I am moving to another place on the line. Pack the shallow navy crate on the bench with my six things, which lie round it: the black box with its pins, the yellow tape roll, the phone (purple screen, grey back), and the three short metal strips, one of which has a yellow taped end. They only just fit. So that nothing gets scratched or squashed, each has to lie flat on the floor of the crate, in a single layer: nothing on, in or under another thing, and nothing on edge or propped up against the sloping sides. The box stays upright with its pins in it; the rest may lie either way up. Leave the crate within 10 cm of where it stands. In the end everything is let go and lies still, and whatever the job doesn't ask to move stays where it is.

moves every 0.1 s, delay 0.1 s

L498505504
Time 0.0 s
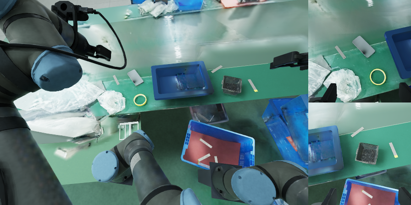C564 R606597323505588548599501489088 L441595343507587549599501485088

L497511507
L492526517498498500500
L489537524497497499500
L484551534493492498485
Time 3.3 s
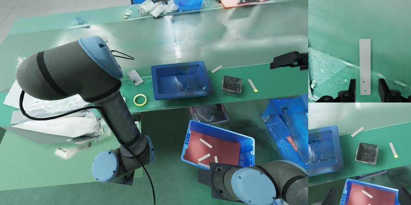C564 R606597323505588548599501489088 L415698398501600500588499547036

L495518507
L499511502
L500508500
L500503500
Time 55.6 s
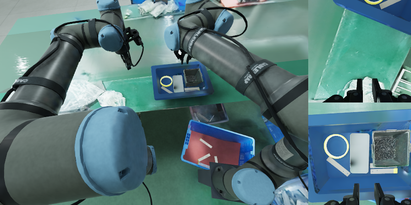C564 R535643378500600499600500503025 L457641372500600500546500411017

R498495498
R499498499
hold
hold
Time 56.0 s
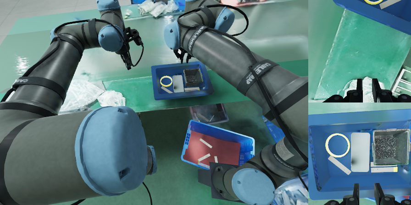C564 R534641377500600500600500503025 L457641372500600500546500411017

hold
hold
hold
hold
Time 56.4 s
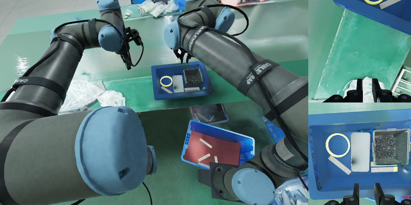C564 R534641377500600500600500503025 L457641372500600500546500411017

hold
hold
hold
hold
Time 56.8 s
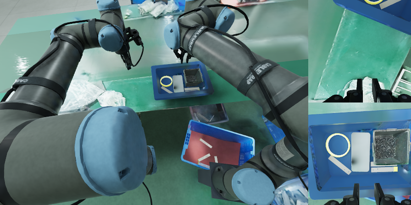C564 R534641377500600500600500503025 L457641372500600500546500411017

hold
hold
hold
hold
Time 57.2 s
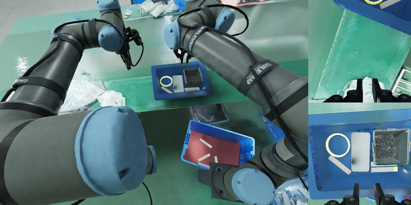C564 R534641377500600500600500503025 L457641372500600500546500411017

done
